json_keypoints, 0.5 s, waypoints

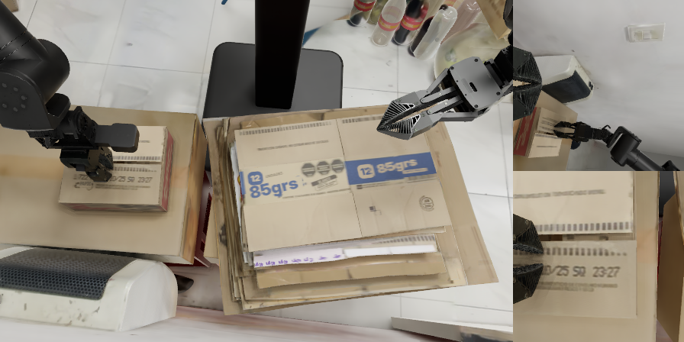R 354 -368 112, 0 0 -100, 100 8 0, 14. L 327 183 406, 44 -87 -24, -89 -45 1, 0. Camera 605 10 944, -32 -3 -95, -10 99 0
{"right": {"points": [353.7, -367.6, 231.6, 337.3, -369.5, 111.5, 370.9, -366.8, 111.7]}, "left": {"points": [274.9, 287.1, 435.4, 318.2, 178.6, 406.2, 336.1, 187.7, 406.0]}}

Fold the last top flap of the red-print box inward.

{"right": {"points": [352.0, -368.7, 246.7, 334.8, -370.4, 126.7, 368.6, -367.6, 126.6]}, "left": {"points": [275.0, 287.2, 435.5, 318.3, 178.6, 406.4, 336.1, 187.6, 406.2]}}
